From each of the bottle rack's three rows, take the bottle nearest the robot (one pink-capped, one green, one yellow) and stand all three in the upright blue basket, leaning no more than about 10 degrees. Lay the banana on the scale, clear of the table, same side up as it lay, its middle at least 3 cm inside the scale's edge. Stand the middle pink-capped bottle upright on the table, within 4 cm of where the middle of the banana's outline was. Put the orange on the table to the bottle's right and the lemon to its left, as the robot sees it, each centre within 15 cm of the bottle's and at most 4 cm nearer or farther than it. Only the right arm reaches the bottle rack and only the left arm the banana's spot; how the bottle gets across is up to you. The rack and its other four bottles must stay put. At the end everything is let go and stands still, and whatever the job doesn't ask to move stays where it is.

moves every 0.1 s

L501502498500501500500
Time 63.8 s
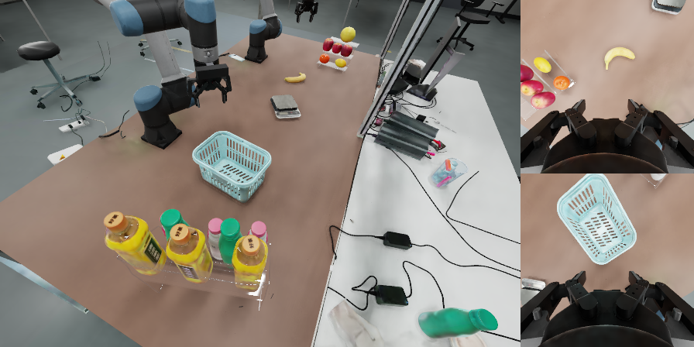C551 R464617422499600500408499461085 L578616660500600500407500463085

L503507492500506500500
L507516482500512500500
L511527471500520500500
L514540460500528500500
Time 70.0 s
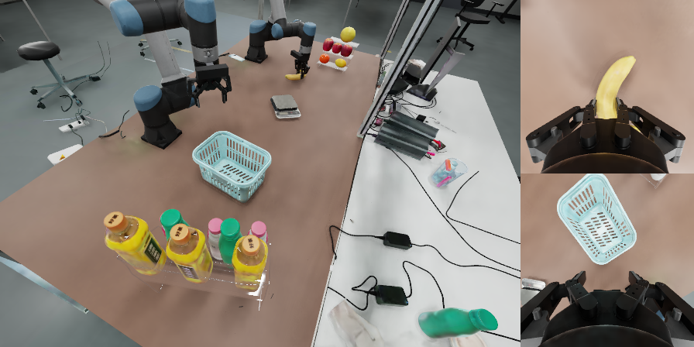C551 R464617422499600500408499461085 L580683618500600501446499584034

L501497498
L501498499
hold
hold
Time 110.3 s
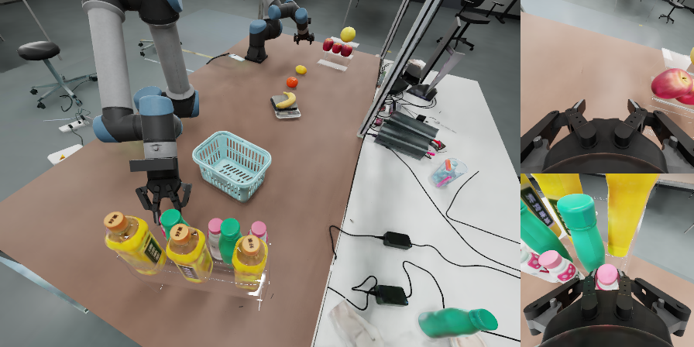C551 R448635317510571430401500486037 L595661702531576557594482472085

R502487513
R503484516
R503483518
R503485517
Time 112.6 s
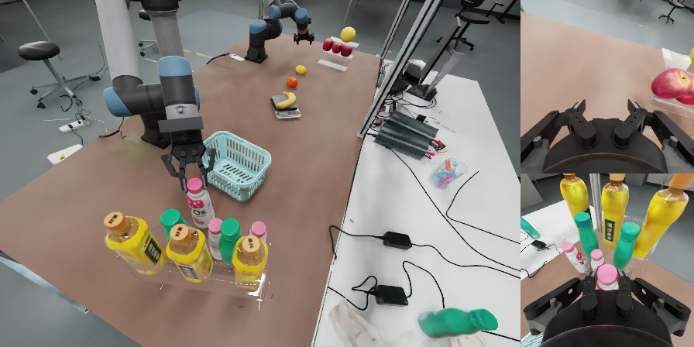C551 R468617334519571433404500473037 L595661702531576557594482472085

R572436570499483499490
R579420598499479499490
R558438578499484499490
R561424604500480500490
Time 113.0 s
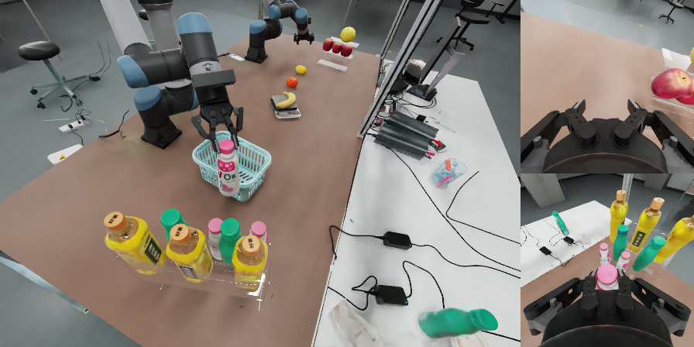C551 R487600355530571436409500458037 L595661702531576557594482472085

R543442581500485500490
R541433599500482500490
R533433603500482500490
R525441592499484500490
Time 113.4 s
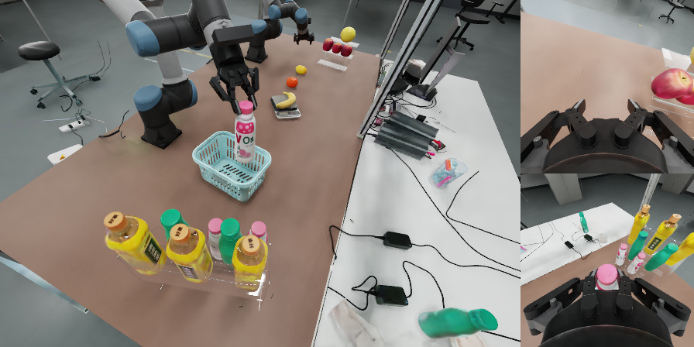C551 R497585378539571441417500445037 L595661702531576557594482472085

R516456568499488500490
R508472542499493499490
R504484522500496499490
R502491510
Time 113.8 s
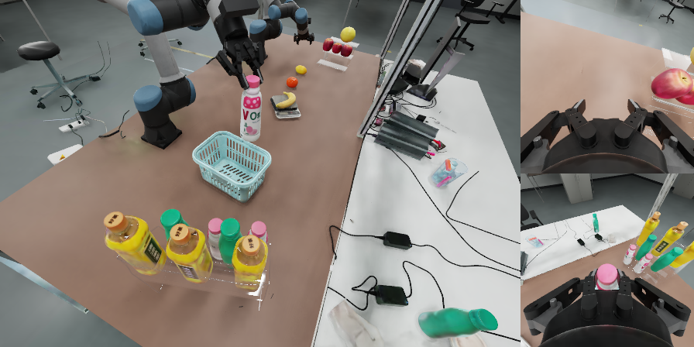C551 R500577391543571444421500439037 L595661702531576557594482472085

R501495505
R501496502
R501497501
hold
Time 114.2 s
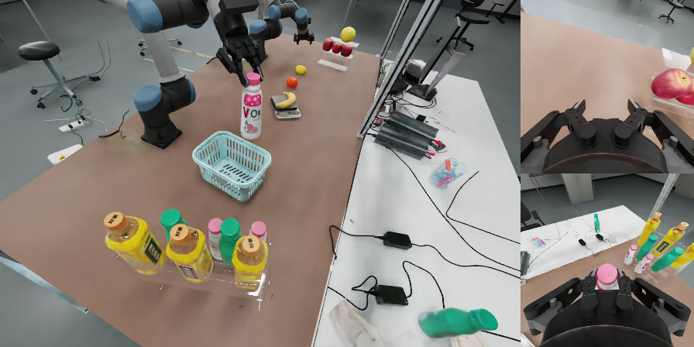C551 R500576392544571445421500438037 L595661702531576557594482472085

hold
hold
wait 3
R501508498
R505527495
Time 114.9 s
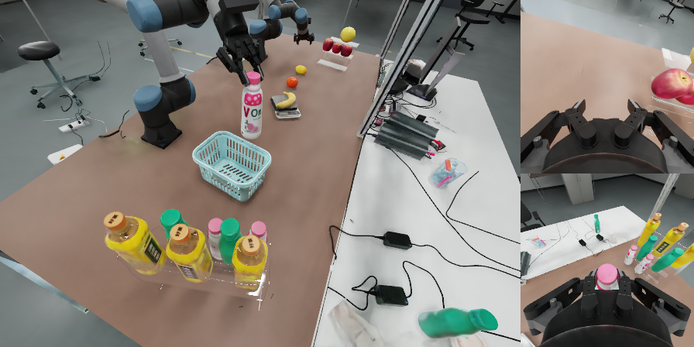C551 R501576392544571445422501438037 L595661702531576557594482472085

R508555491
R510584490
R508608492
R502621497
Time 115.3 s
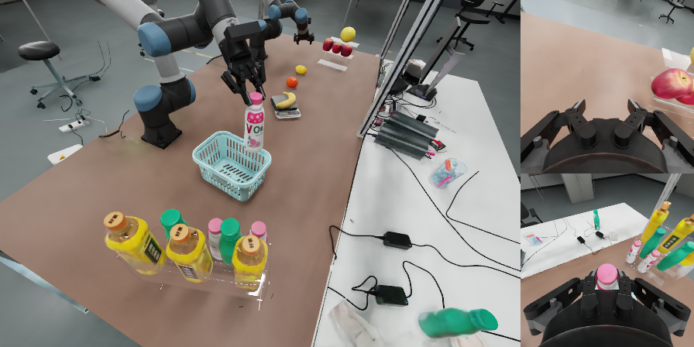C551 R503589389544571445422501438037 L595661702531576557594482472085

R495622503
R490610509
R488586510
R490558509
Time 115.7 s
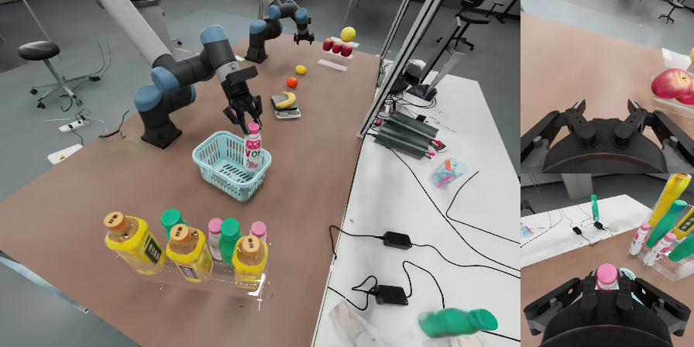C551 R502619390544570445422501438037 L595661702531576557594482472085

R493535506
R495519503
R497511502
R498506501
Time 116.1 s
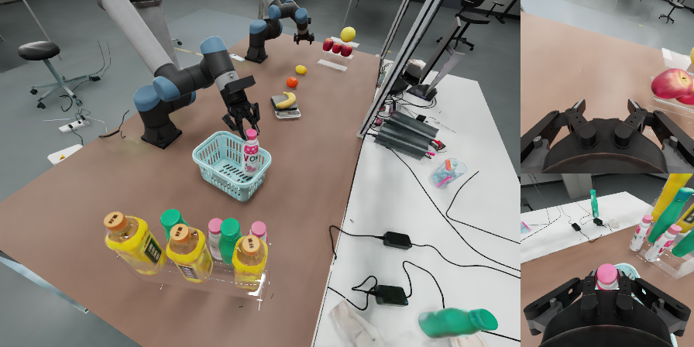C551 R501625391544571445422501438037 L595661702531576557594482472085

R499504500
R499502500
hold
hold
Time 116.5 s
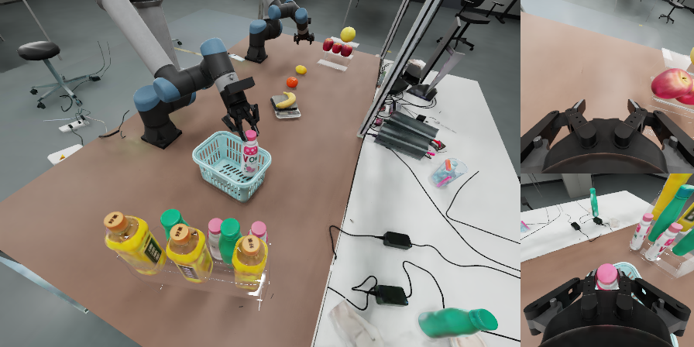C551 R500626392544571445421500438037 L595661702531576557594482472085

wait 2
R500505500
R500510500
R500516500
R500521500
R500523500
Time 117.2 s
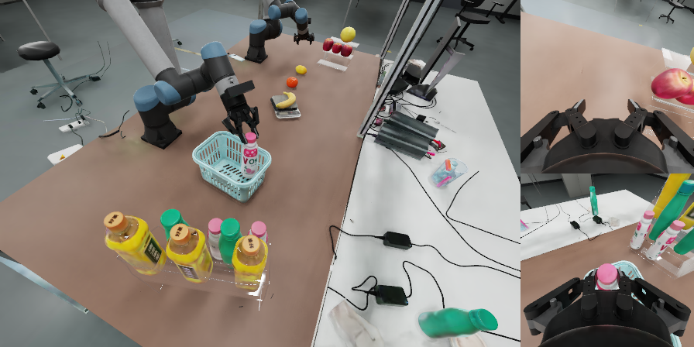C551 R500629392544571445421500438037 L595661702531576557594482472085

R500522500
R500522500
R500523500
R500524500
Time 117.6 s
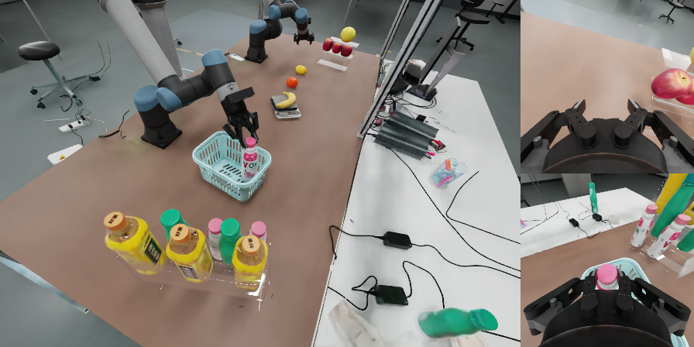C551 R500634391544571445421500438037 L595661702531576557594482472085

R500524500
R500524500
R500522500
R500517500
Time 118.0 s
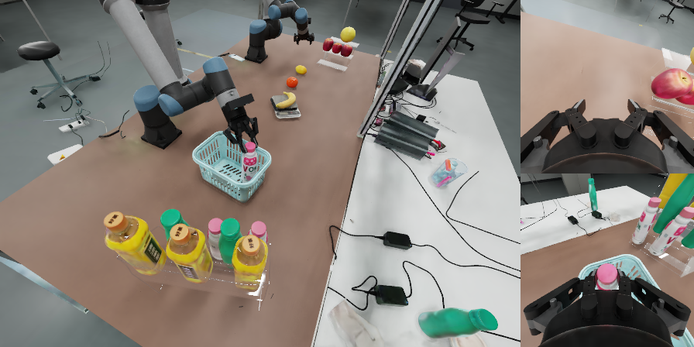C551 R500640391544571445421500438037 L595661702531576557594482472085

R500513501
R500509501
R501507501
R501505501
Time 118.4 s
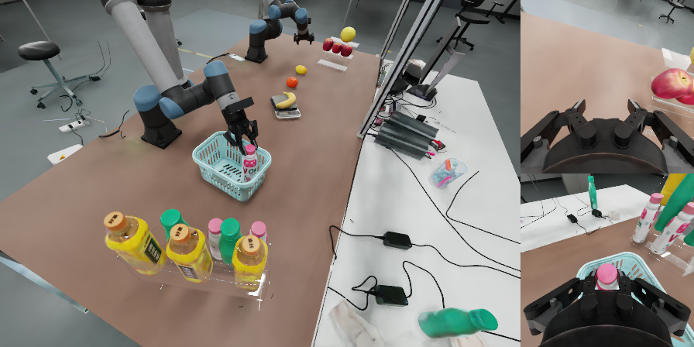C551 R500642391544571445421500438037 L595661702531576557594482472085

R501504500500500500519
R500503501500500500519
R500502501500500500519
R500502501500500500519
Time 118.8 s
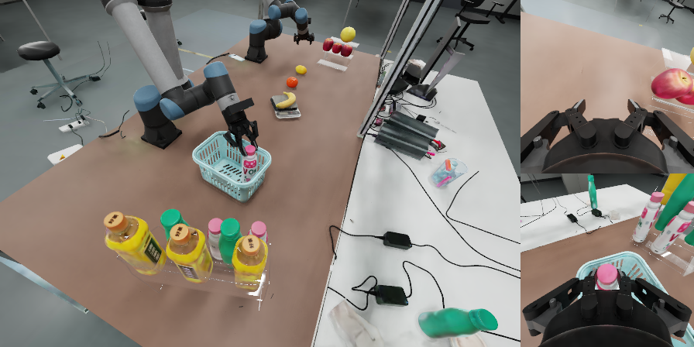C551 R500643391544571445421500438046 L595661702531576557594482472085

R500495501500500500517
R500489501
R500483500
R501478500
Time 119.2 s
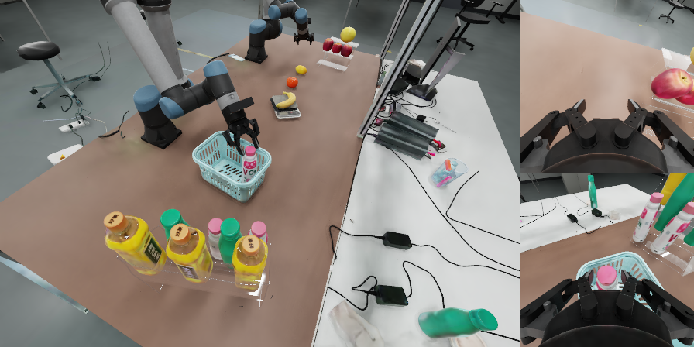C551 R500642392544571445421500438056 L595661702531576557594482472085

R501475500
R501473500
R501478500
R501484500
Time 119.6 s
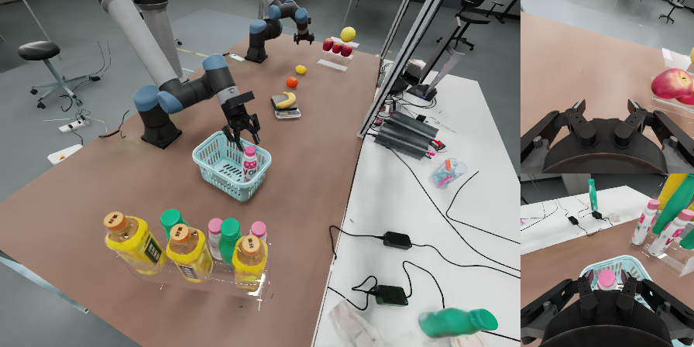C551 R500637392544571445421500438056 L595661702531576557594482472085

R501489500
R501493500
R501494499
R501495499
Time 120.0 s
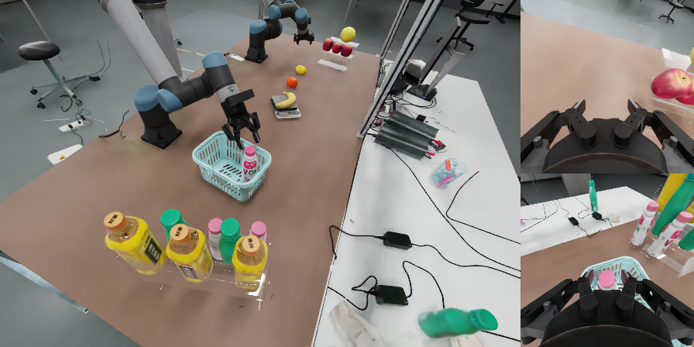C551 R500635392544571445421500438056 L595661702531576557594482472085

R501496499
R501497500
hold
hold
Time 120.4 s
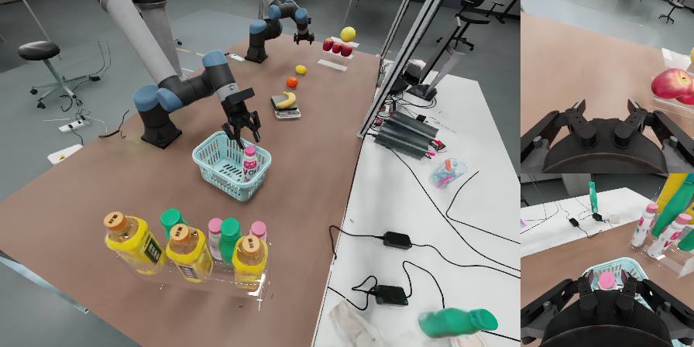C551 R500634391544571445421500438056 L595661702531576557594482472085

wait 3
R498498488500503500500
R492488455500512501500
R481473409501524501500
R461457362501537501500
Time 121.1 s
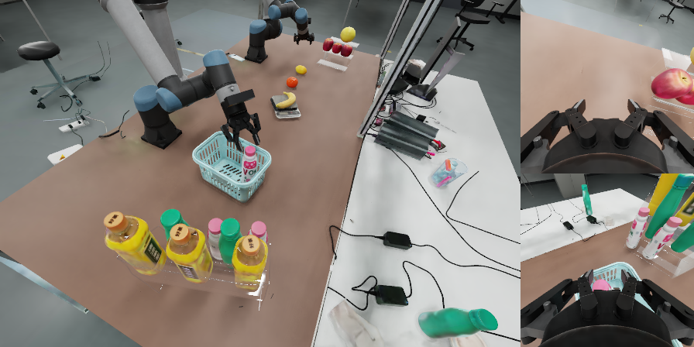C551 R500632386541571442418500442056 L595661702531576557594482472085

R464462379501533501500
R442452355501540500500
R452464392500530500500
R431455374500536500500
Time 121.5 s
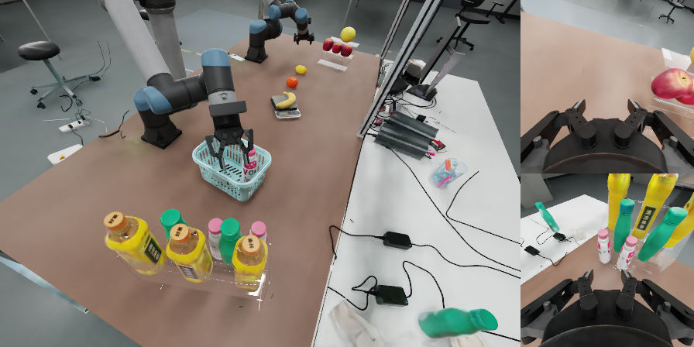C551 R488620350519571433404500473056 L595661702531576557594482472085

R444466406500527500500
R426459395500532500500
R441470422500524500500
R432467421500526500500
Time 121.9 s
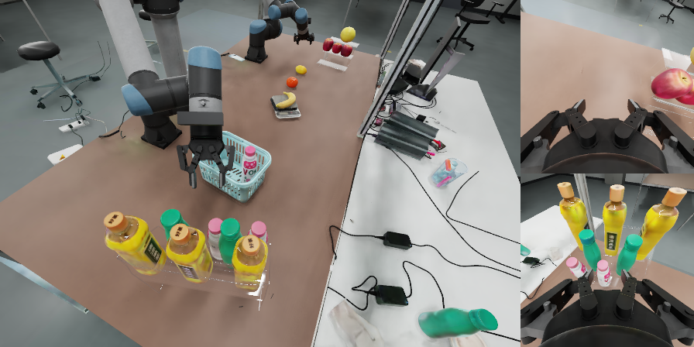C551 R475612329504571430400500494056 L595661702531576557594482472085

R440472434500522501500
R454480452500517501500
R469488469500511501500
R482495483500506500500
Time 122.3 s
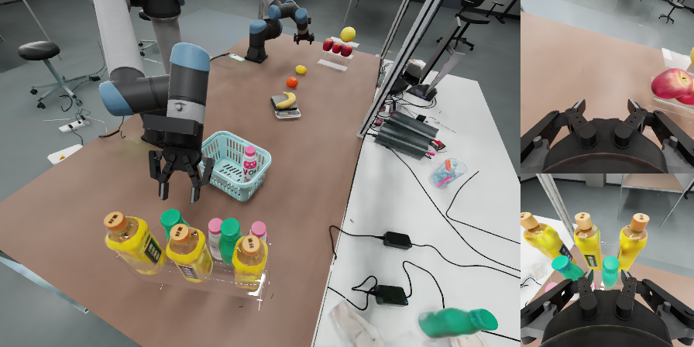C551 R462605315492571430401500511056 L595661702531576557594482472085

R491499491500503500500
R495501495
R497502497
R498502498
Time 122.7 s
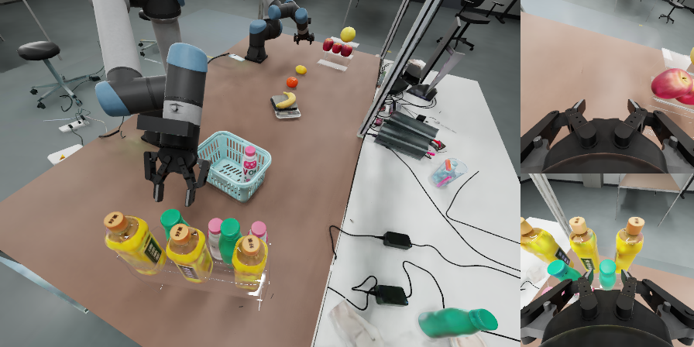C551 R460605313490571430401500514056 L595661702531576557594482472085

R499502499
hold
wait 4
R500504496
R499508492
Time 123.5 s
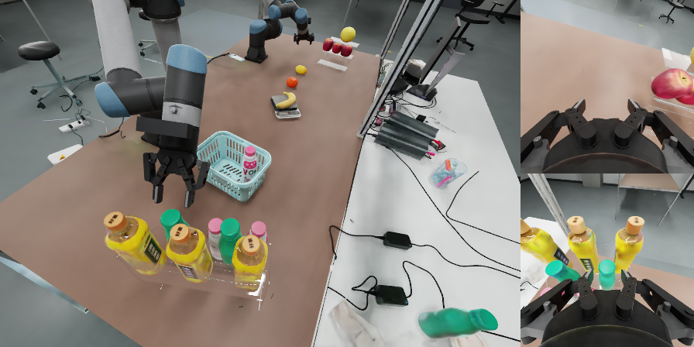C551 R460605312490571430401500514056 L595661702531576557594482472085

R499511487
R498514484
R498514483
R498514483
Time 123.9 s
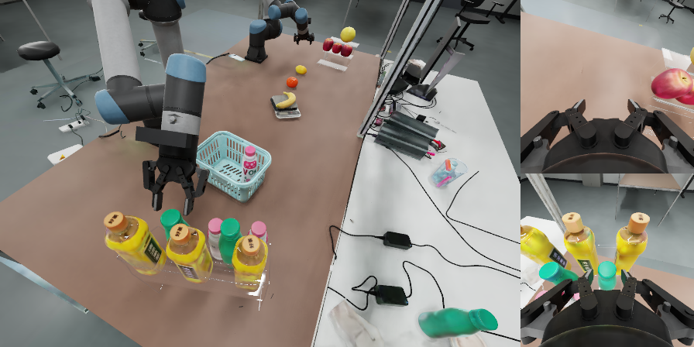C551 R459608309490571430401500514056 L595661702531576557594482472085

R498513484
R498512485
R498511486
R498508489
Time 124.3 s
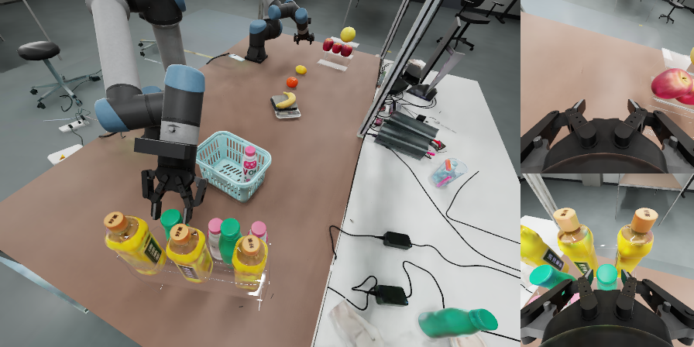C551 R459612305490571430401500514056 L595661702531576557594482472085

R499505492
R499503494
R500502496
R500501497
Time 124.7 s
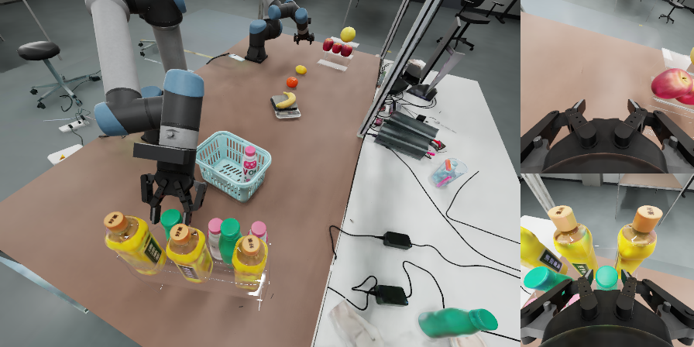C551 R458613304490571430401500514056 L595661702531576557594482472085

R500501498500500500460
R500500498500500500460
R500500498500500500460
hold
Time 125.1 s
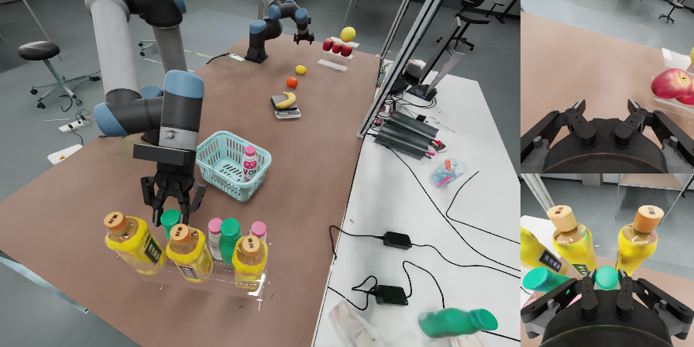C551 R458613303490571430401500514041 L595661702531576557594482472085

R500500499500500500460
R500500500500500500462
R498497504500500500462
R495493509500500500462
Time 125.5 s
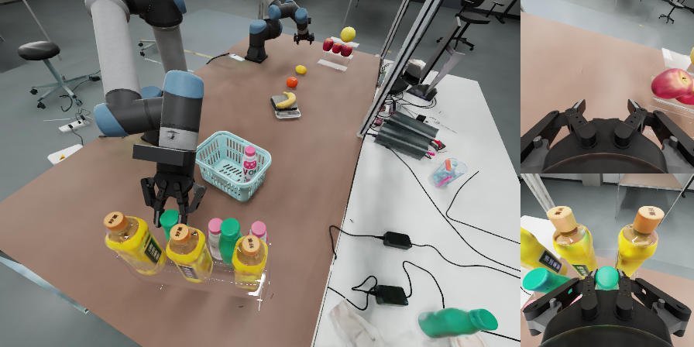C551 R458613303490571430401500514038 L595661702531576557594482472085

R493489513
R491487516
R491486517
R493489514
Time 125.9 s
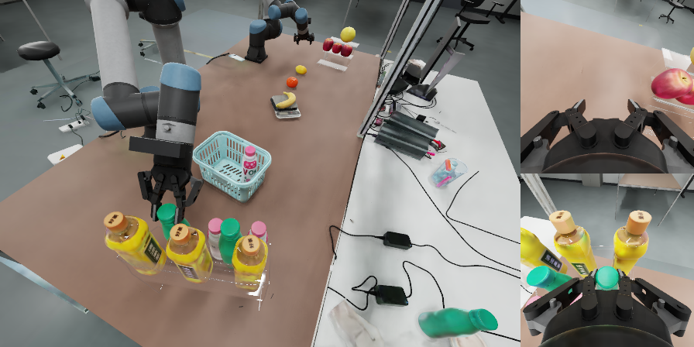C551 R457610306490571430401500514038 L595661702531576557594482472085

R495493510
R497496507
R498498505
R498499503
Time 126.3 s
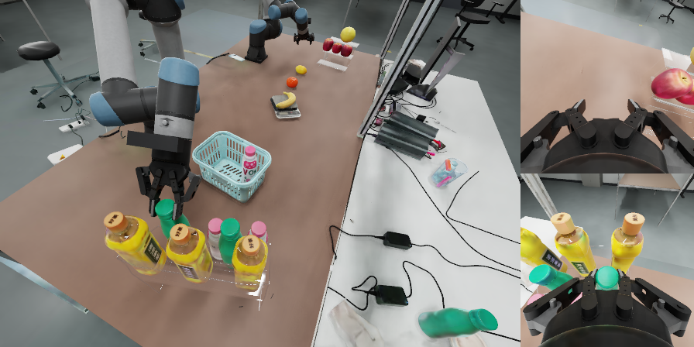C551 R456609308490571430401500514038 L595661702531576557594482472085

R499499503
R499499502
R499499502
hold
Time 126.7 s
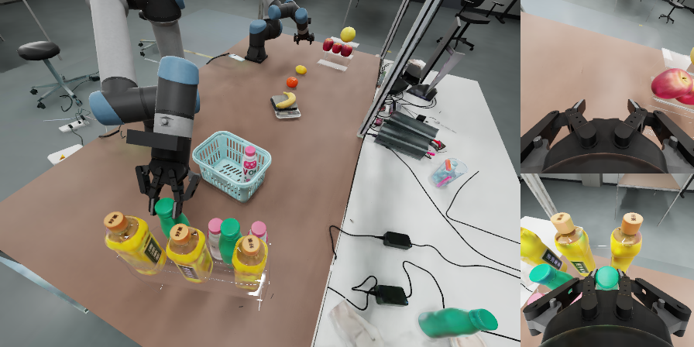C551 R456609308490571430401500514038 L595661702531576557594482472085

hold
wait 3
R506498507500499500490
R519490529500495500490
R537480563500490500490
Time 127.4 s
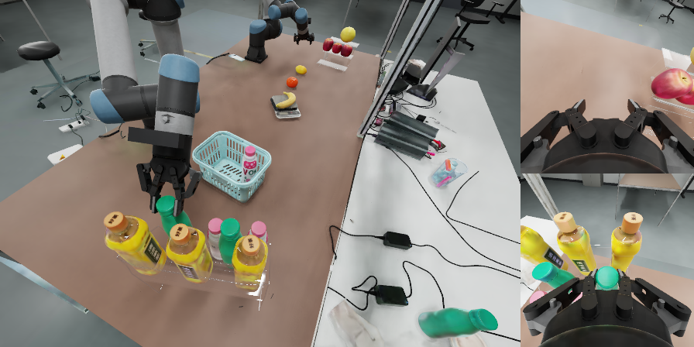C551 R457608311491571430401500513038 L595661702531576557594482472085

R553471602500485500490
R546475591500487500490
R549472619500483500490
R545473644500480500490
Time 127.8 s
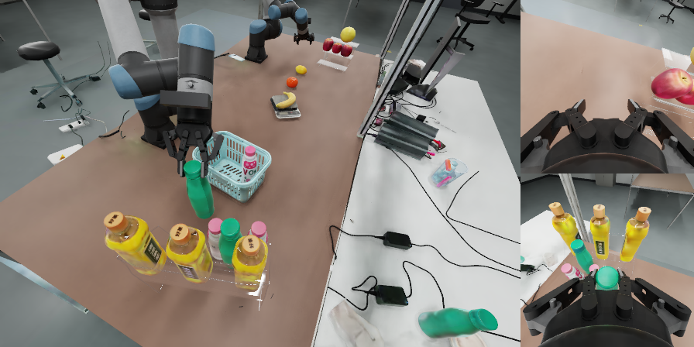C551 R469601334500571430400500500038 L595661702531576557594482472085

R534479620500483500490
R528481640500480500490
R517488604500485500490
R510492620500482500490
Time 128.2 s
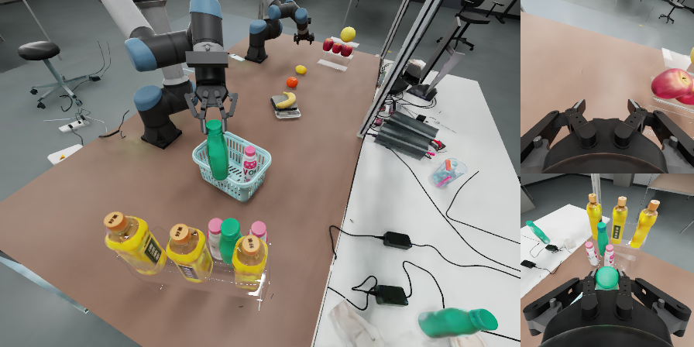C551 R477596365511571430401500485038 L595661702531576557594482472085

R502496629500481500490
R499499604500484500490
R492503604500484500490
R488506592500485500490
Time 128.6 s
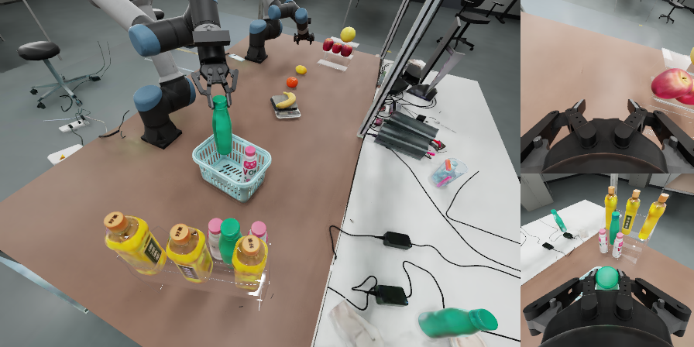C551 R477595389519571432404500472038 L595661702531576557594482472085

R488506575500488500490
R491505552500492500490
R494504531500495500490
R497502516
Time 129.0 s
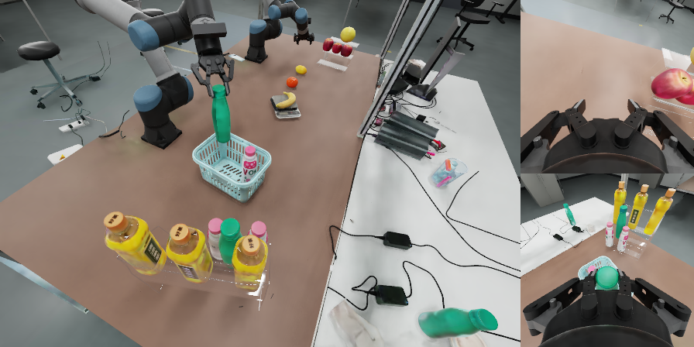C551 R474596406526571434407500463038 L595661702531576557594482472085

R498502508
R499501504
hold
hold
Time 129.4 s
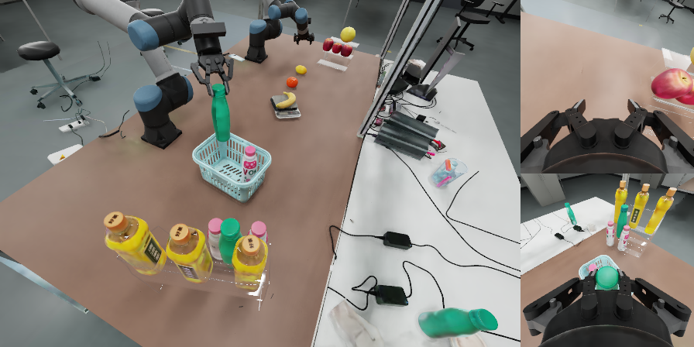C551 R474597408527571435407500462038 L595661702531576557594482472085

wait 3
R502506498
R506522495
R509545491
R511569489
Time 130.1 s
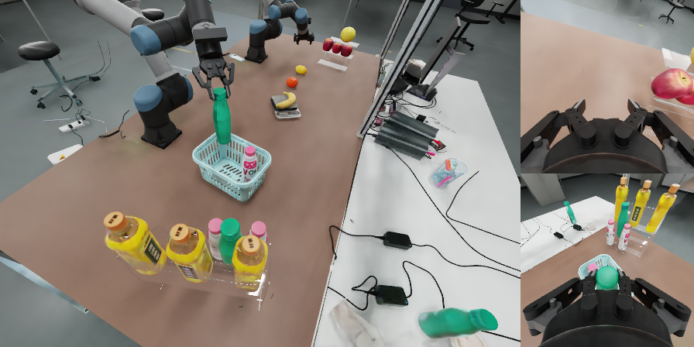C551 R475602407526571435407500462038 L595661702531576557594482472085

R509589490
R504600494
R497600499
R491589503
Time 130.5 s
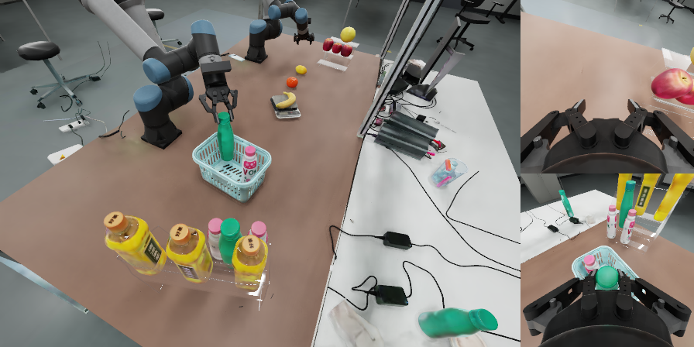C551 R477624406526571435407500463038 L595661702531576557594482472085

R489569505
R491545505
R494526503
R497513501
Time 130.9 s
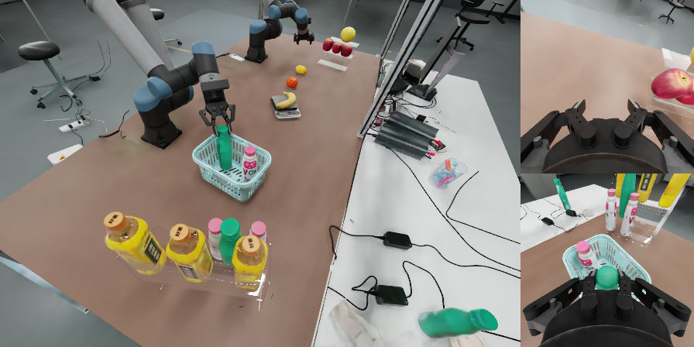C551 R474637407526571435407500463038 L595661702531576557594482472085

R499506500
R500503500
hold
hold
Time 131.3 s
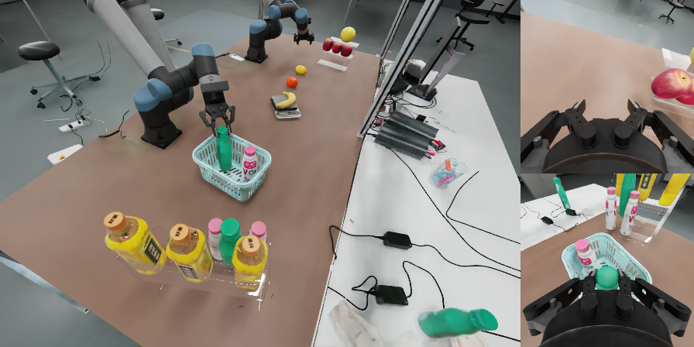C551 R474638407526571435407500462038 L595661702531576557594482472085

hold
R500503499
R500506499
R500506500
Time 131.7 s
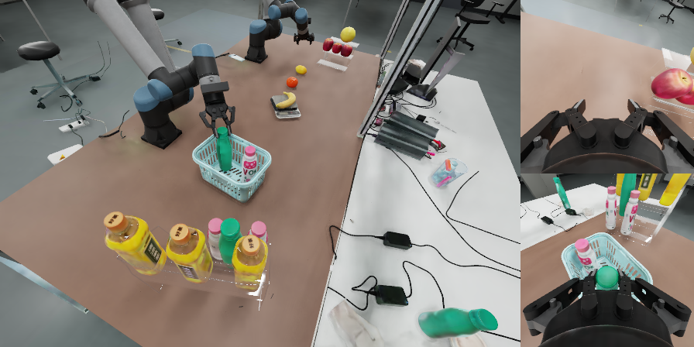C551 R474639407527571435407500462038 L595661702531576557594482472085

R500507500
R500506500
R500505500
R500504500
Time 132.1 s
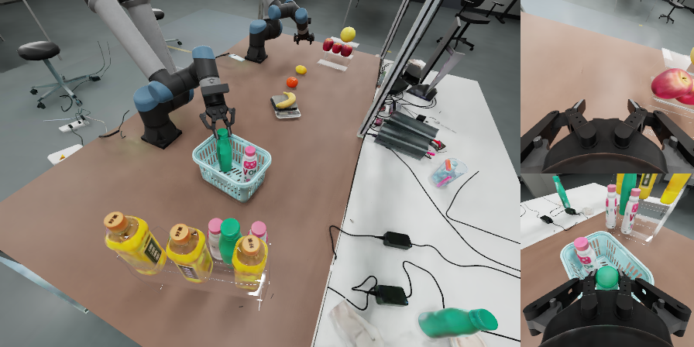C551 R474641407527571435407500462038 L595661702531576557594482472085

R500503500500500500519
R500502500500500500519
R500501500500500500519
R500501500500500500519
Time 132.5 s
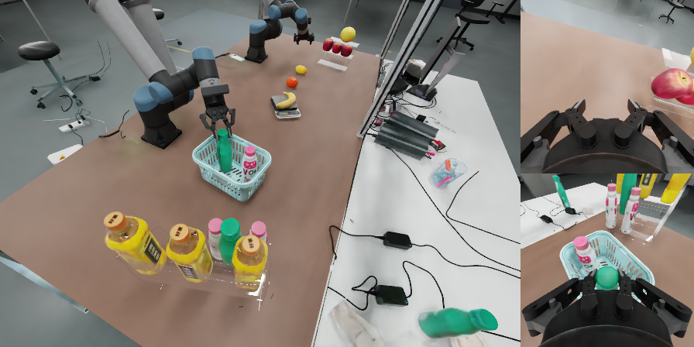C551 R474641407527571435407500462047 L595661702531576557594482472085

R500494500500500500517
R500488500
R500482500
R500478500
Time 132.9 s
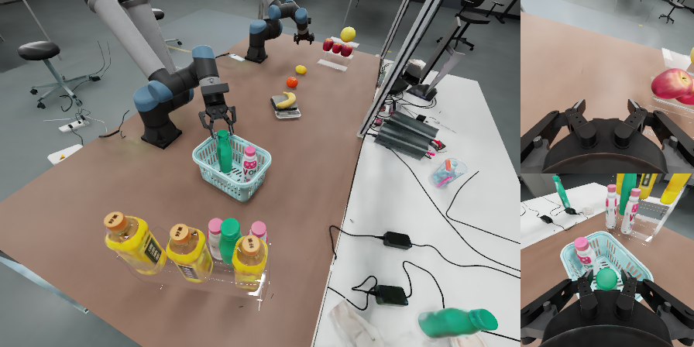C551 R474640407526571435407500462056 L595661702531576557594482472085

R500481500
R500485500
R501490500
R501494500
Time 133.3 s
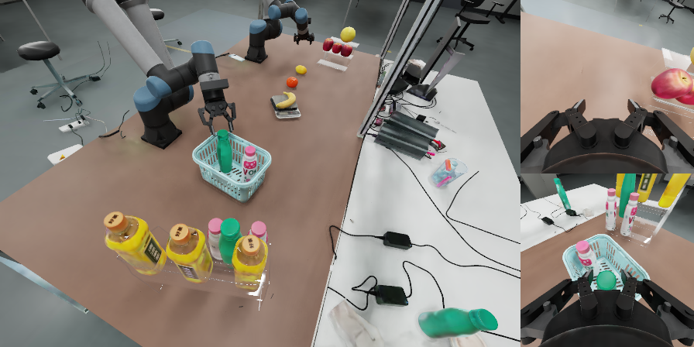C551 R474636407526571435407500462056 L595661702531576557594482472085

R501495499
R501496499
R501497499
R500498500
